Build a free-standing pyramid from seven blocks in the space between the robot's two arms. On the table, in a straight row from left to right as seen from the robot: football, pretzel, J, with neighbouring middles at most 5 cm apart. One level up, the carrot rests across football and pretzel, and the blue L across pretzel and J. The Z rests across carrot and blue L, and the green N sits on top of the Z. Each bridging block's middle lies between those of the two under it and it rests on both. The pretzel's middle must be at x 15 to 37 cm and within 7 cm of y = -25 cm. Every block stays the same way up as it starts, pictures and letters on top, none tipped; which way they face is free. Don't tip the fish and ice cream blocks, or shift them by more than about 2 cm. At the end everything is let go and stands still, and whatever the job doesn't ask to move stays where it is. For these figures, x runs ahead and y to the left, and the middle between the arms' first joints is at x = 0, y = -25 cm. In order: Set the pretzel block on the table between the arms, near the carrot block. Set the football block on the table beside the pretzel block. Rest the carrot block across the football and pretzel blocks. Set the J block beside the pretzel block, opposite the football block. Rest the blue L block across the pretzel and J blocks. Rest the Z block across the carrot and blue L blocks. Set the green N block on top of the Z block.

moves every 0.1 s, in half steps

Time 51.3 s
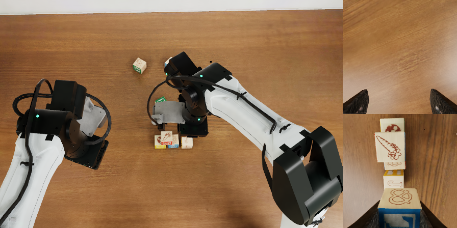C567 R513700322488599500499500600030 L453691303504599512594500466065

R489496490498492504490
R490496492499494503490
R491496494
R495498496
hold
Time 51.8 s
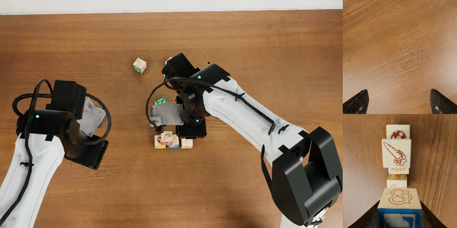C567 R512700321487599499496501600030 L453691303504599512594500466065

hold
hold
R501514497
R499528496
R500540493
R499544491
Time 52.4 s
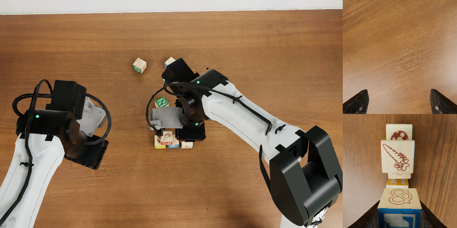C567 R511704320486599500496500600030 L453691303504599512594500466065

R501536494
R502530496
R493518500500502500490
R485512503501502502490
R487510502
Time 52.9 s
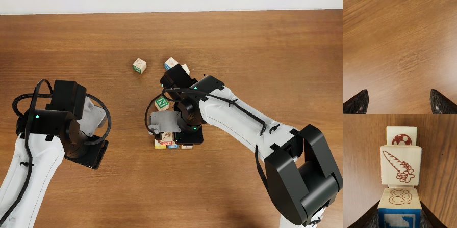C567 R510708319486599500494499600030 L453691303504599512594500466066

R494508502
R497506502
R498506501
R498506501
R499506503
R502516499498504497490
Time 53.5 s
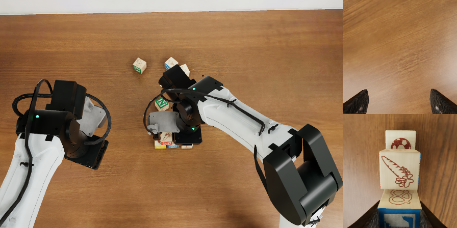C567 R509708320485599500495499600030 L453691303504599512594500466066

R502524496495502496490
R504520495495502496490
R503512498
R502504499499500498536
R502502499500500500536
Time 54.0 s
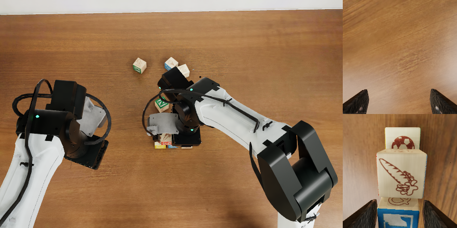C567 R510711319487599498496501600054 L453691303504599512594500466066

R501500502500500500521
hold
R493454512508500505500
R484408523514500510500
R484360530518502512500
R483326535523506516500
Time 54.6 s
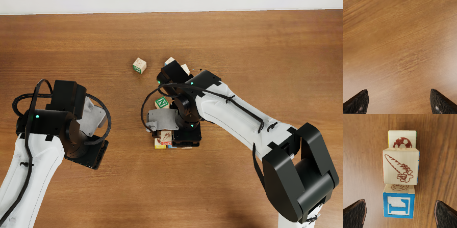C567 R509702320487599498496501600065 L453691303504599512594500466066

R486358530523506516500
R493388540521518517500
R503412546515530516500
R507452558509538513500
R510486570504542509500
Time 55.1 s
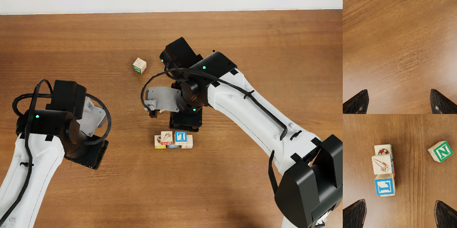C567 R508688326480598508509494599065 L453691303504599512594500466066

R511510564499538506500
R508514574500542507500
R509502580505546511500
R508490593512552514500
R511488593512554514500
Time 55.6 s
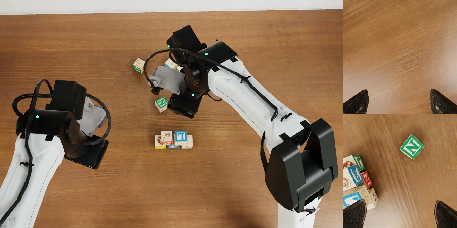C567 R509693339479597513535495593065 L453691303504599512594500466066

R514494594510554515500
R518500593509554513500
R518500593509556513500
R518500593510556512500
R519498595510556512500
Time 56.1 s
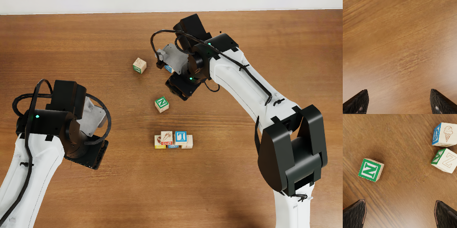C567 R510697355476594523563497577065 L453691303504599512594500466066

R524498595509558511500
R525498596511558510500
R525498596512558511500
R523490571512544507500
R523496561510544508500
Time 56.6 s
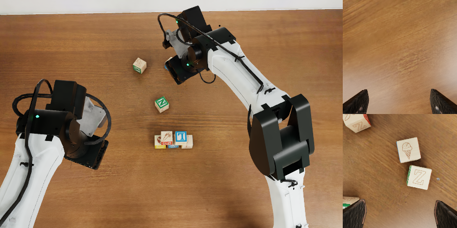C567 R511702368478592532583500555065 L453691303504599512594500466066

R521498561512544507500
R519496555510536505500
R525502534506526501500
R525502524506516498500
R524502518505512497500
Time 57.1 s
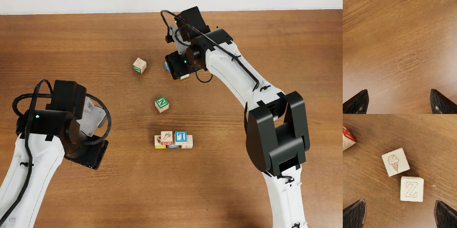C567 R511704372480591537590502543065 L453691303504599512594500466066

R525510510501508494500
R527516504498508494500
R527520504498508494500
R527522504498506494500
R527522504498506494500
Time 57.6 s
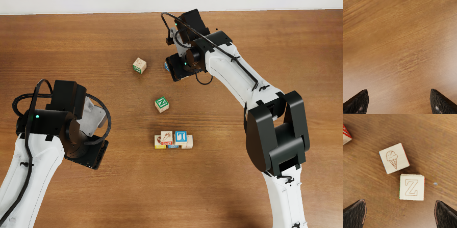C567 R511707371481592535591503542065 L453691303504599512594500466066

R525518505500506493500
R524514508501506494500
R525508510501506494500
R524506511501506494500
R524504511501506494500
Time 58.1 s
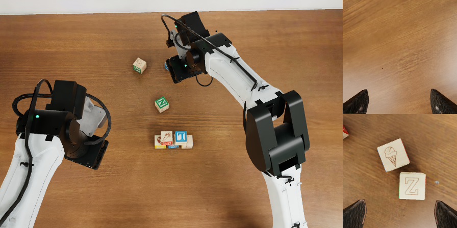C567 R512708371482592535591502542065 L453691303504599512594500466066

R524504511502506496500
R520502508502506496500
R513502506
R504500502
hold
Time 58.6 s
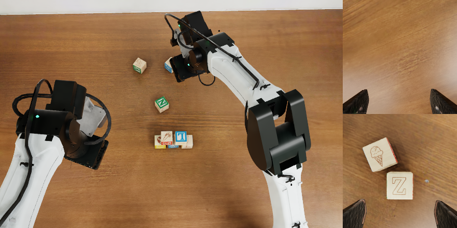C567 R515709372484592536592500539065 L453691303504599512594500466066

hold
hold
R494516506493498497486
R492534513486498493486
R486544523480498492494
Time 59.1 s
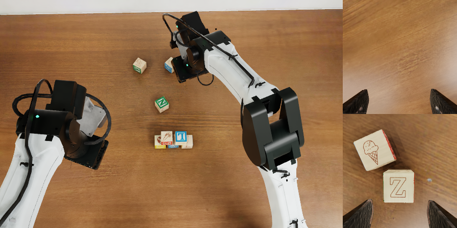C567 R515714372488595529592500539052 L453691303504599512594500466066

R483540533484498494500
R484516530
R486496523
R490480514
R490478511
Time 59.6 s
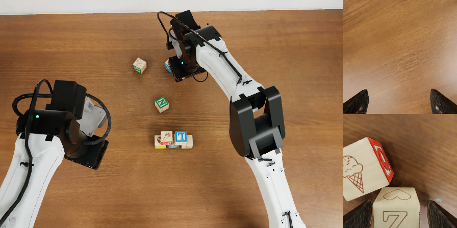C567 R514720375490597523592500539052 L453691303504599512594500466066

R493484507
R493486507
R494490506
R495494503
R497498499500498500469
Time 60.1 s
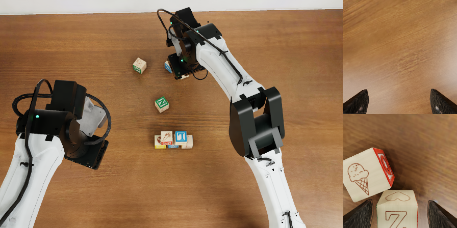C567 R513718376490596524592500539044 L453691303504599512594500466066

R497500499500498500469
R497500499500498500485
R497500499500498500491
R494466509504498502491
R492434520510498505491
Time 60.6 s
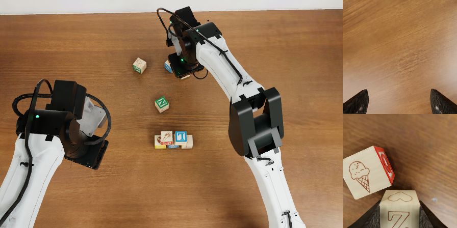C567 R513717376490597524592500539031 L453691303504599512594500466066

R488390510513502506490
R489364490513504506490
R489356462510510505490
R485340441512514507490
R482360454514512507490
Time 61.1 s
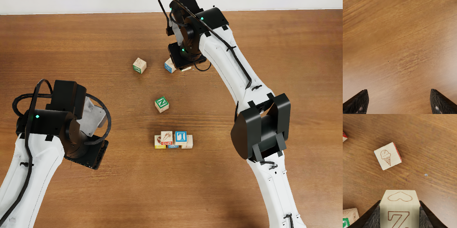C567 R512697372489596527593500537031 L453691303504599512594500466066

R487384437513514508490
R497418416506518506490
R499448403502522503490
R489456407507522503490
R487468408508522505490
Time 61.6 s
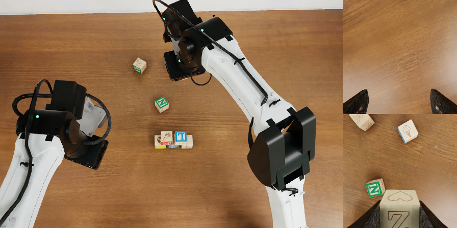C567 R509687355489595529595502530031 L453691303504599512594500466066

R493478409505524504490
R496480410505526504490
R495480412505526504490
R494478413506526506490
R494478413506526506490
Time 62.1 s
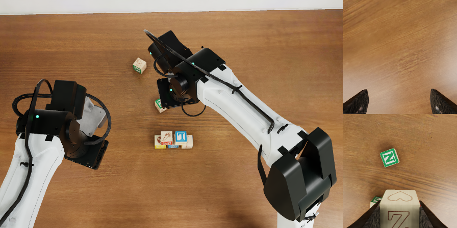C567 R506687337492596528598502520031 L453691303504599512594500466066

R495482412506526506490
R495486415506526506490
R502486444508522505490
R503502457507522503490
R507514467506520501490
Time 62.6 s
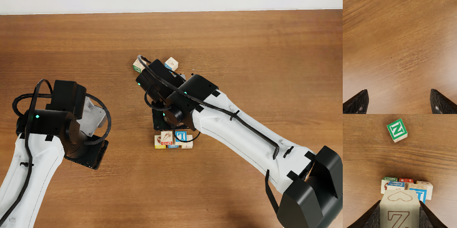C567 R503689324494596528599503511031 L453691303504599512594500466066

R507514467503518501490
R507514478503512501490
R508512490504510499490
R512516492503508498490
R510518493502506496490
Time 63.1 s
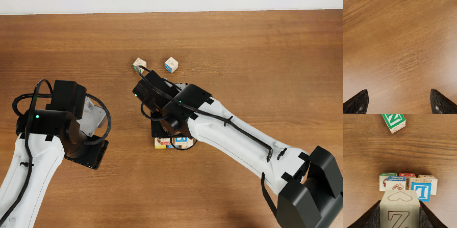C567 R503693321496596527600503506031 L453691303504599512594500466066

R510520493501504494490
R510524493501504494490
R509530492498504494490
R511532491498504494490
R509528492498502494490
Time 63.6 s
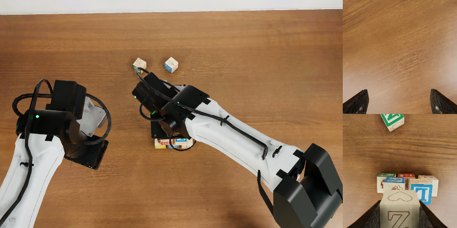C567 R503695321497596526600501505031 L453691303504599512594500466066

R509520492
R509514492
R509512492
R509512492
R506506494
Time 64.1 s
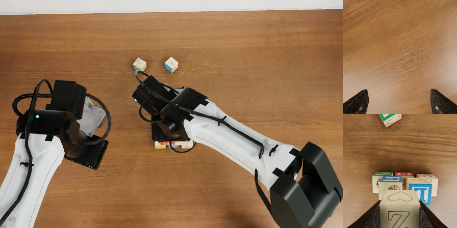C567 R504698320499597525600499505031 L453691303504599512594500466066

R503500498
R503496501
R503496501
R500494500
R500494500
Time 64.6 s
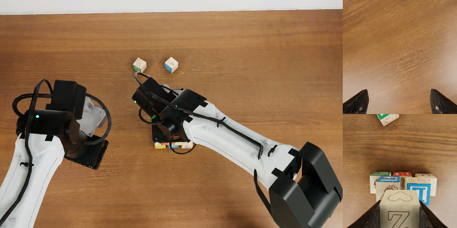C567 R504698320500597526600498504031 L453691303504599512594500466066

R500494500
R500494500
R498494501
R498492501
R498494501
R498494501
R498496501
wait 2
R502510503501500502490
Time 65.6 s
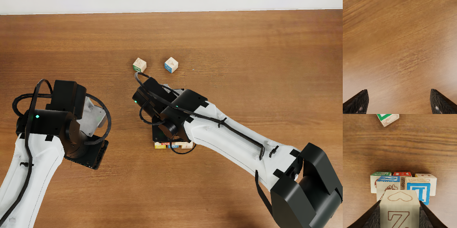C567 R504698320499596527600499504031 L453691303504599512594500466066

R507520507505500504490
R511520502
R514514500
R511504502
R507502503
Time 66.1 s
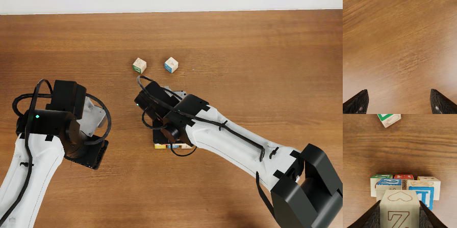C567 R504700320498596528600501504031 L453691303504599512594500466066

R507502503
R507504503
R507514500497500495490
R507522500494500494490
R507522500494500494490
R507522500494500494490
R507520500494500494536
R507520500494500494536
R506520498495500496520
R504520499495500496500
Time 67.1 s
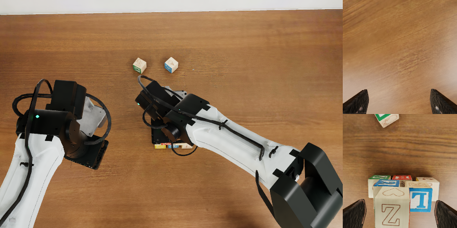C567 R505701321498596528600500504065 L453691303504599512594500466066

R494472506501500502500
R484424515508500509500
R476392530508494509500
R471378543508488509500
R472404556503480508500
